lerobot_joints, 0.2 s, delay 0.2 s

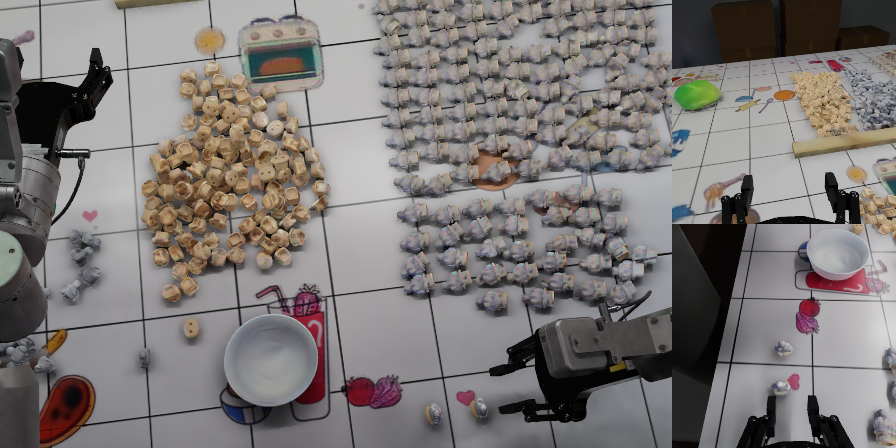R joints 72 73 -125 -111 33 -8 29, 208 -157 46, -6 72 -69, 100 6 -3, 30. L joints 0 14 1 -102 -10 28 -4, 563 247 148, 95 -11 -29, -12 -99 -4, 70. Camera 126 27 874, 31 -4 -95, -13 -99 0
{"right_j1.pos": 71.7, "right_j2.pos": 73.1, "right_j3.pos": -124.5, "right_j4.pos": -111.1, "right_j5.pos": 33.1, "right_j6.pos": -8.4, "right_j7.pos": 29.2, "right_grip.pos": 43, "left_j1.pos": 0.0, "left_j2.pos": 13.5, "left_j3.pos": 0.9, "left_j4.pos": -101.7, "left_j5.pos": -10.4, "left_j6.pos": 28.1, "left_j7.pos": -4.1, "left_grip.pos": 100}

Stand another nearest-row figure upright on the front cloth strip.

{"right_j1.pos": 78.5, "right_j2.pos": 67.9, "right_j3.pos": -119.2, "right_j4.pos": -118.0, "right_j5.pos": 30.4, "right_j6.pos": 17.4, "right_j7.pos": 31.9, "right_grip.pos": 40, "left_j1.pos": 0.0, "left_j2.pos": 13.5, "left_j3.pos": 0.9, "left_j4.pos": -101.7, "left_j5.pos": -10.4, "left_j6.pos": 28.1, "left_j7.pos": -4.1, "left_grip.pos": 100}
